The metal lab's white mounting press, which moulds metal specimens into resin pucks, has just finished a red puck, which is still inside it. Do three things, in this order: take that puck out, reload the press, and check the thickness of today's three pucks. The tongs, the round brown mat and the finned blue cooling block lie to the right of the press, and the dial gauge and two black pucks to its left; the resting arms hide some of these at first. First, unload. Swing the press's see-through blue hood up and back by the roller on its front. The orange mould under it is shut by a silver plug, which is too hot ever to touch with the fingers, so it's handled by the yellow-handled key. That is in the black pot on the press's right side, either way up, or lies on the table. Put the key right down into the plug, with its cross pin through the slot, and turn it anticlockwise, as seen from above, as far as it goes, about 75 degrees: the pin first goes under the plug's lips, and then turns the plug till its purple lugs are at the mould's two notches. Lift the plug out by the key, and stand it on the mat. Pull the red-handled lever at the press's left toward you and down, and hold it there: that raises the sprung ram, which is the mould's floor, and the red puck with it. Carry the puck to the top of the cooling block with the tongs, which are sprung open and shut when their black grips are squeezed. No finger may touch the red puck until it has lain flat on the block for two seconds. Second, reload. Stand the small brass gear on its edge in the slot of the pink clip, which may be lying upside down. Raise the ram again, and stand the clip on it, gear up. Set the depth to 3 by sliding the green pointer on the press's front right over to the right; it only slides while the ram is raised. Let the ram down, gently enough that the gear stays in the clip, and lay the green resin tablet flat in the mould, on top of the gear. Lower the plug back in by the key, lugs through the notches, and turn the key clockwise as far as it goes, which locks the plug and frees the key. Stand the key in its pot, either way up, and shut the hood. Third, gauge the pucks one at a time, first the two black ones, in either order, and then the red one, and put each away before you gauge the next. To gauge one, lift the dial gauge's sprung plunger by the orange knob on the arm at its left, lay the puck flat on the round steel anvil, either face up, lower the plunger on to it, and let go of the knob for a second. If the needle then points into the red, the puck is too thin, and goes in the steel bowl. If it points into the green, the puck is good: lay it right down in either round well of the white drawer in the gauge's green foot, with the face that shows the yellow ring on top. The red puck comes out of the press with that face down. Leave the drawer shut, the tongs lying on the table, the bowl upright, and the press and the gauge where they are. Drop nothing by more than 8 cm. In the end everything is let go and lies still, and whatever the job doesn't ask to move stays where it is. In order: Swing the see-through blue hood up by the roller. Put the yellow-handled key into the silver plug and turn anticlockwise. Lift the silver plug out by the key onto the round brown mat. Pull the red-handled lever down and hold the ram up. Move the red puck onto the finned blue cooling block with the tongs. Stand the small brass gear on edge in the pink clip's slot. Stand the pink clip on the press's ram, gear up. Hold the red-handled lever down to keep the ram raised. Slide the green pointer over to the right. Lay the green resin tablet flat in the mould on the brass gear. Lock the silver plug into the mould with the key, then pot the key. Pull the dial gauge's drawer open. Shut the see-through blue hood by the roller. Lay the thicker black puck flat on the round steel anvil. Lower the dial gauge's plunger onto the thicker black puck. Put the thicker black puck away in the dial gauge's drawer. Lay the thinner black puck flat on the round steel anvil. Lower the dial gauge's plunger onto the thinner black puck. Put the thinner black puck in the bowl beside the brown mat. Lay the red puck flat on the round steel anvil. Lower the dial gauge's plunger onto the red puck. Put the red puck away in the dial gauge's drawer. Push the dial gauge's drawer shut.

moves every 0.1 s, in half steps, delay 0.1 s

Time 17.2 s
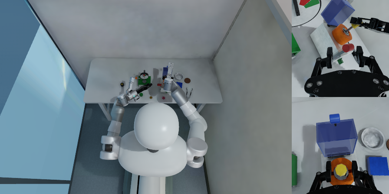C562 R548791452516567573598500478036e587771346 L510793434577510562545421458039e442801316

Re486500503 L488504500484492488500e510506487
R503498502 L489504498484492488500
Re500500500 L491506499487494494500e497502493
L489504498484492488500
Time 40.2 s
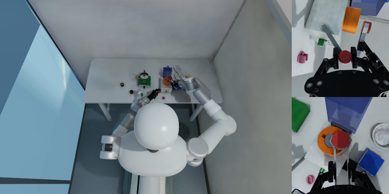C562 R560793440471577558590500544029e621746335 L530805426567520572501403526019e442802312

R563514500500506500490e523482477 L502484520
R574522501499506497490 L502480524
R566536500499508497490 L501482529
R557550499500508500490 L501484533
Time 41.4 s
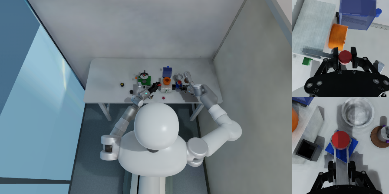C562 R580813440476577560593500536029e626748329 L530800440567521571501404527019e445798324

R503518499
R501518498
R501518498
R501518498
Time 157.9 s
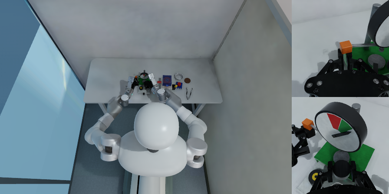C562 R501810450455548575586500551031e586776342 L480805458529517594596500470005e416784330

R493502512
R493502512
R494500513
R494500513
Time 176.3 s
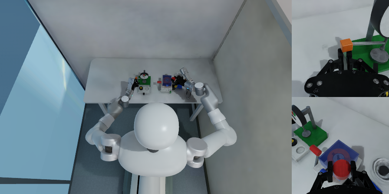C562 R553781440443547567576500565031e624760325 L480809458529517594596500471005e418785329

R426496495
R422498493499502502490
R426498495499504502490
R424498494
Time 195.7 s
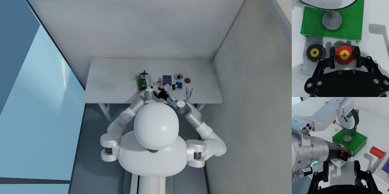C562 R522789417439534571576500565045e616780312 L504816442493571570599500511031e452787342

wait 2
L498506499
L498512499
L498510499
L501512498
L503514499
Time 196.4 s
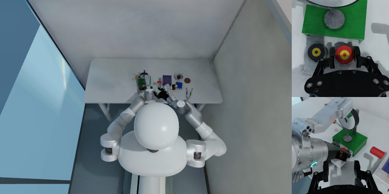C562 R522789417439534571576500565045e616780312 L503817442492571570599500511031e451788342

L503512499
L503514499
L504516500
L503514499
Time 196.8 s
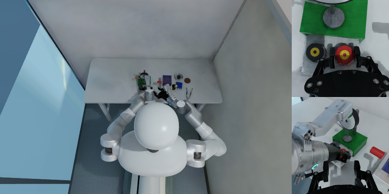C562 R522789417439534571576500565045e616780312 L503820442492571570599500511031e451788342

L503506499501500498514
L503502499501500498512
L503502499500502500509
hold
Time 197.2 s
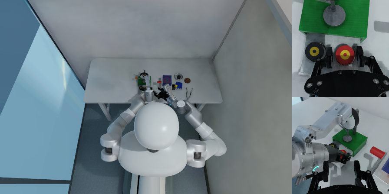C562 R522789417439534571576500565045e616780312 L503821442492571570599500512041e451788341

L504500500
hold
hold
hold
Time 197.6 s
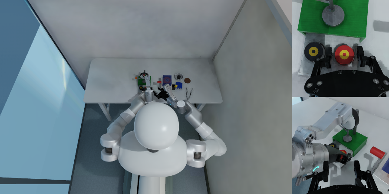C562 R522789417439534571576500565045e616780312 L504821442493571570599500511042e450788341

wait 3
L499486497
L498472496
L485482475505512499500
L475502448510526499500
L470520449505522503500
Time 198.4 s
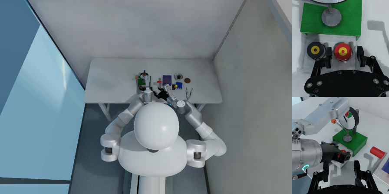C562 R522789417439534571576500565045e616780312 L503817437501568573600498500042e444789338

L472524450505520503500
L475524445509526501500e417508440
L473528451506520501500e433504448
L482528475500508500500
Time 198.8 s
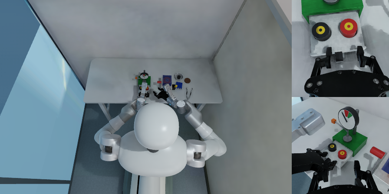C562 R522789417439534571576500565045e616780312 L498821427513564576599499484042e430791330

L492526493
L497518528
L499510553
L501496549
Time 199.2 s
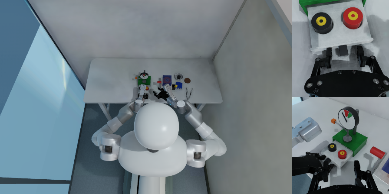C562 R522789417439534571576500565045e616780312 L497825431514565575598499483042e428790329

L501496540
L501500538
L499498537
L500498531
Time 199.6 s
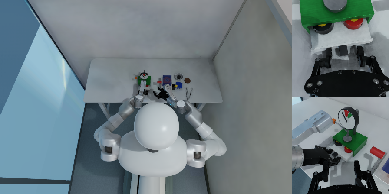C562 R522789417439534571576500565045e616780312 L498825439514565575599499483042e430789334

L500498523
L501500514
L499500513
L501502514
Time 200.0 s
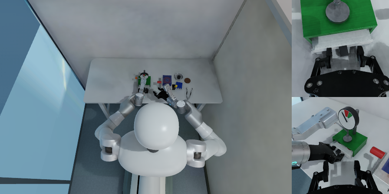C562 R522789417439534571576500565045e616780312 L498824443514564575599499483042e432787337

L500502516
L501502514
L499502513
L500500507
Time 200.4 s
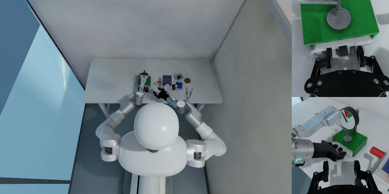C562 R522789417439534571576500565045e616780312 L498824445514564575599499483042e433787338

hold
hold
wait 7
L495484481
L492466460
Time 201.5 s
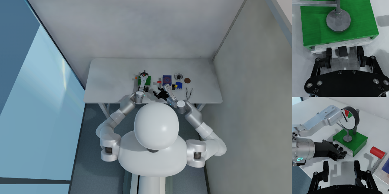C562 R522789417439534571576500565045e616780312 L498823444514565575599499483042e432787337

L489442444502500501518
L488430434502500501518
L492422432501500498512
L492420432
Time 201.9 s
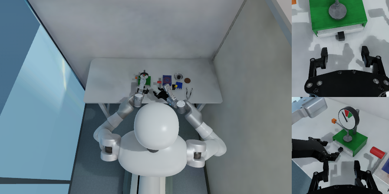C562 R522789417439534571576500565045e616780312 L496810431513565575599500483059e429789333

L495452462
L498484492
L496500500
L496498500
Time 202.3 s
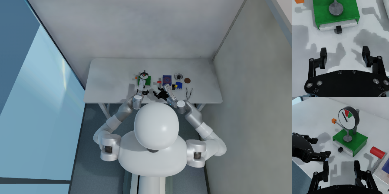C562 R522789417439534571576500565045e616780312 L496804426514564575598499483060e428790331

L496498500
hold
hold
hold
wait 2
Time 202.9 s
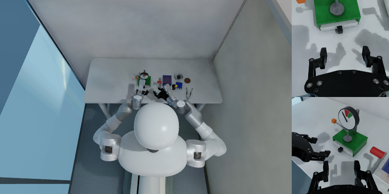C562 R522789417439534571576500565045e616780312 L496804426514564575599499483060e428790330

hold
hold
hold
hold
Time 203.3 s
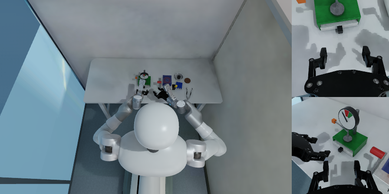C562 R522789417439534571576500565045e616780312 L496804426514564575599499483060e428790330

hold
hold
hold
hold
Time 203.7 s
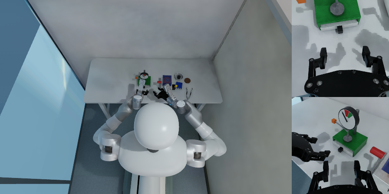C562 R522789417439534571576500565045e616780312 L496804426514564575599499483060e428790330

done
